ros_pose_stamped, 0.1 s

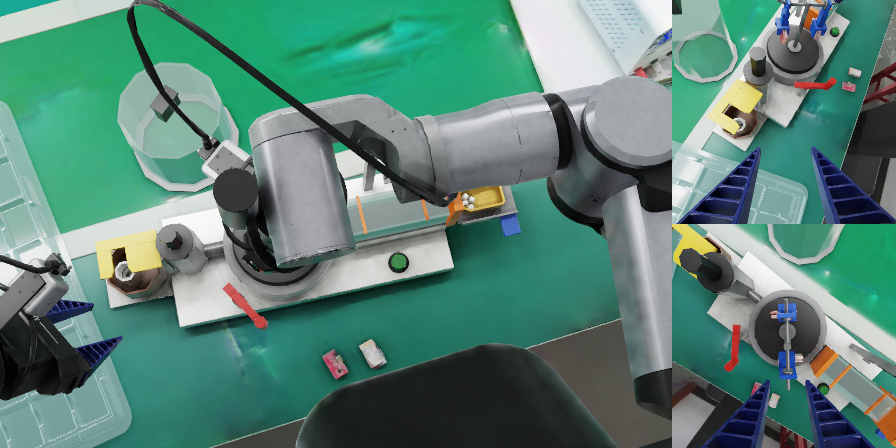R 348 9 195, 15 10 -98, 57 -82 0, 37. L 311 244 192, 17 -62 -77, -88 -45 17, 52. Camera 138 21 1119, 22 -7 -97, -29 -96 0
right_pose: {position: {x: 0.3479, y: 0.0093, z: 0.1955}, orientation: {x: -0.951, y: -0.295, z: -0.085, w: 0.025}}
right_gripper: {position: 0.0367}
left_pose: {position: {x: 0.3107, y: 0.2444, z: 0.1925}, orientation: {x: 0.817, y: -0.465, z: 0.243, w: 0.242}}
left_gripper: {position: 0.0522}

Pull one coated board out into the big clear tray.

right_pose: {position: {x: 0.3481, y: 0.0096, z: 0.1718}, orientation: {x: -0.951, y: -0.295, z: -0.084, w: 0.026}}
right_gripper: {position: 0.0361}
left_pose: {position: {x: 0.3109, y: 0.2443, z: 0.1926}, orientation: {x: 0.816, y: -0.465, z: 0.243, w: 0.241}}
left_gripper: {position: 0.0524}
